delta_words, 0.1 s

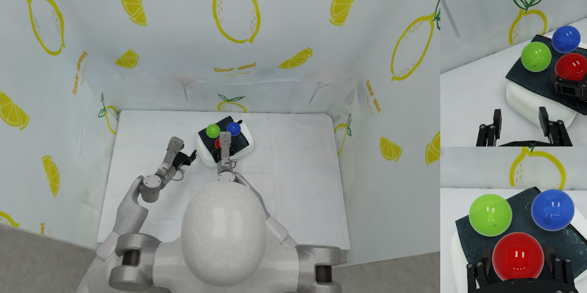R 4 1191 533, -6 52 85, 100 0 7, 69. L -136 1153 491, 40 50 77, 89 0 -46, 49. Camera 1288, 0 92 40, 100 1 0

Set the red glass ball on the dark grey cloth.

R right 1 up 7 near 5 tipaway 0 open 1 L right 0 open 1
